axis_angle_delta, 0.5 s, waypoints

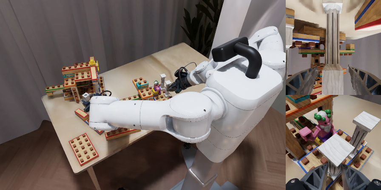R 400 -92 108, 60 37 -70, 53 -85 0, 19. L 613 331 107, 93 26 -26, -27 96 0, 51. Camera -238 542 957, 57 -40 -71, -58 -82 0

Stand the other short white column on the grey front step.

right position: 0.0 0.0 0.0; gripper: 3.2
left position: 0.0 -0.1 -0.1; rotation: -0.38 0.11 0.92 0.1; gripper: 1.0
